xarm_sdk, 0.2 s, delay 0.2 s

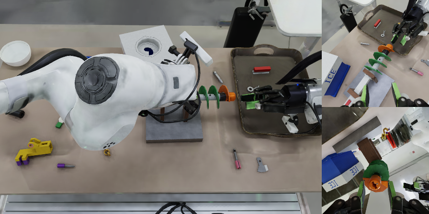R 431 -291 141, -5 99 -16, -87 4 50, 43. L 366 -84 290, 45 -47 -76, -74 -67 -2, 43. Camera -13 -7 858, 51 -2 -86, -1 -100 2
right.set_servo_cartesian([431.1, -291.3, 141.1, 108.1, 58.4, -161.8])
right.set_gripper_position(429)
left.set_servo_cartesian([365.6, -83.9, 290.4, -178.1, -40.7, -49.1])
left.set_gripper_position(426)

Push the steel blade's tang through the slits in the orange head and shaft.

right.set_servo_cartesian([401.1, -301.2, 128.5, 165.6, 64.3, -103.6])
right.set_gripper_position(335)
left.set_servo_cartesian([405.5, -72.9, 319.7, -206.9, -31.0, -21.0])
left.set_gripper_position(162)
